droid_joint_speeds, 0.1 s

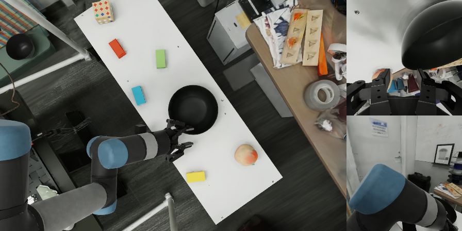R joints -211 -46 122 -215 -81 -170, 634 -185 104, 72 -25 -65, 51 83 23, 42. Camera 607 -137 1026, 2 4 -100, 86 -50 0

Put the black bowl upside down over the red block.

[0.03, 0.14, -0.08, -0.06, -0.02, 0.02, 0.50]
